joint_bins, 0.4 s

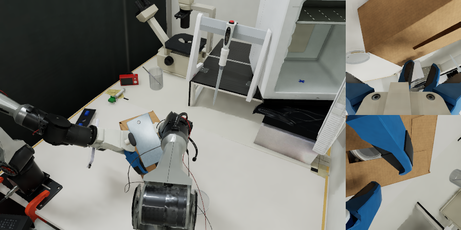R joints 22 71 -46 27 35 -2, 305 -95 130, 39 42 -82, 44 70 57, 44. L joints -75 82 -43 61 28 -97, 231 -74 146, 58 -51 -64, 80 50 33, 0. Camera -208 -416 820, 63 35 -69, 48 -88 -1

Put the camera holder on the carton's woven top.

109 110 134 137 140 97 78 145 90 143 100 133 163 0
